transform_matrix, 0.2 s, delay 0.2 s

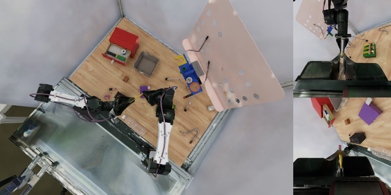R 297 -14 260, 24 72 -65, -42 -52 -74, 8. L 209 16 289, 61 -77 21, -42 -53 -74, 8. Camera 170 -107 1087, 13 8 -99, 60 -80 1
right matrix: 0.874 -0.421 0.242 0.297 -0.452 -0.524 0.722 -0.014 -0.177 -0.740 -0.649 0.260; gripper: 0.008
left matrix: -0.675 -0.421 0.606 0.209 -0.359 -0.530 -0.768 0.016 0.645 -0.736 0.207 0.289; gripper: 0.008

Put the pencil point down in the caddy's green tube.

right gripper: 0.000
left gripper: 0.025
